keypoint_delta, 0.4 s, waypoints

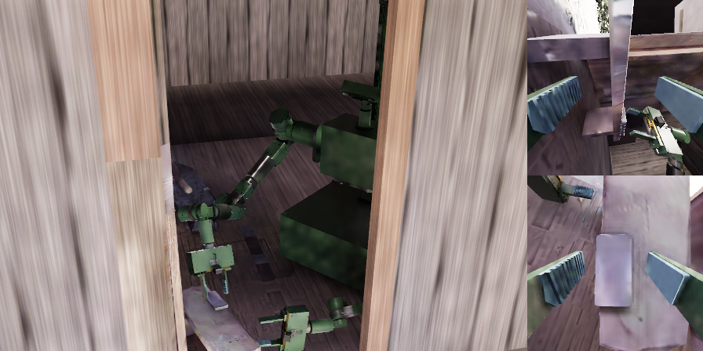R -164 1331 1805, 16 87 -47, -85 -12 -52, 71. L -6 1394 1672, -95 -12 -30, 10 -99 8, 86. Base. Camera 1512, 0 44 90, 100 0 0

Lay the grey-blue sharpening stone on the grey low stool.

R499522497467494480534505520 L501498500498502498500502499 B500500499
